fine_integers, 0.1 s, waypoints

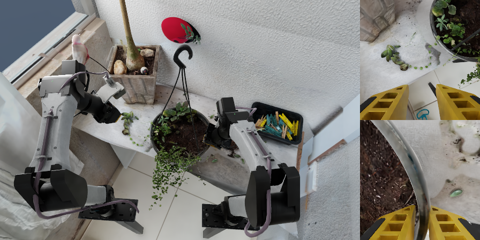R 253 -143 109, 17 27 -95, -26 -91 -31, 12. L 275 208 253, 34 -37 -86, -67 -74 5, 31. Camera -134 -42 861, 54 3 -84, 6 -100 1
25335,-14320,10910,-28060,4192,-1912,1186,27457,20823,25313,26465,-9968,6851,3080

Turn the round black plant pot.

24630,-14167,10913,-27927,4714,-1788,520,27453,20644,25706,26417,-9968,7044,3025
